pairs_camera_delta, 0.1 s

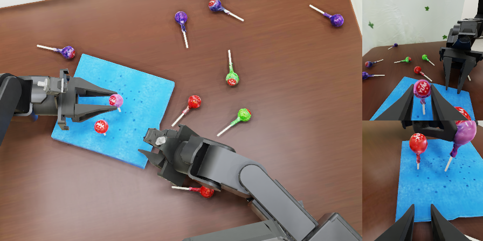R -65 49 1043, -76 -18 62, 39 -90 21, 23. L -129 -36 1000, 100 2 8, 0 98 -22, 23. Camera 1055, 0 -24 -97

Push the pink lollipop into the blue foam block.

R: position x=+2 y=-1 z=+1 rotation rx=-0.6 ry=+0.8 rz=+0.0 grip=+1 | L: position x=+0 y=-12 z=-5 rotation rx=+1.3 ry=+0.0 rz=-0.1 grip=-23
